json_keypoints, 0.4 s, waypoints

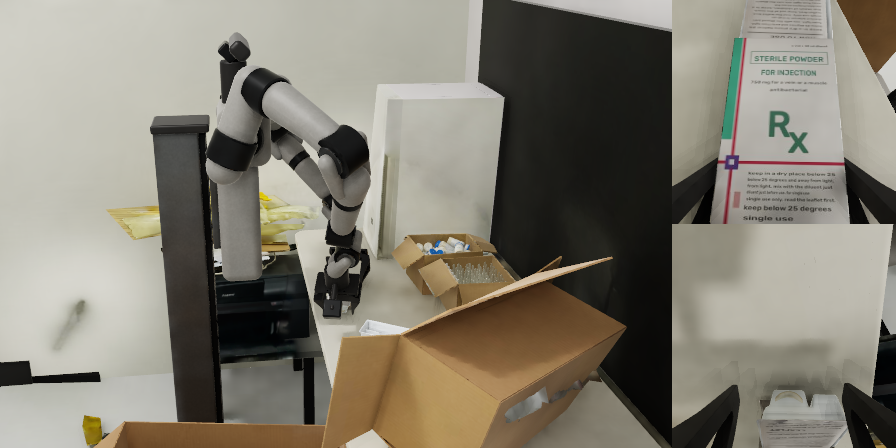R 212 -75 29, 11 33 -94, -96 29 -1, 63. L 256 89 19, -22 -71 -67, -96 29 0, 70. Camera -59 -1743 866, 15 93 -34, 99 -16 0
{"right": {"points": [198.7, -114.8, 141.4, 251.5, -87.1, 29.3, 172.1, -63.2, 28.5]}, "left": {"points": [282.1, 174.2, 99.4, 213.4, 101.8, 19.2, 299.2, 76.1, 18.8]}}

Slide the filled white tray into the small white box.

{"right": {"points": [186.7, -144.2, 124.6, 241.3, -88.9, 26.6, 173.7, -68.1, 26.2]}, "left": {"points": [282.4, 174.3, 99.5, 215.0, 101.6, 19.1, 298.2, 76.7, 18.8]}}
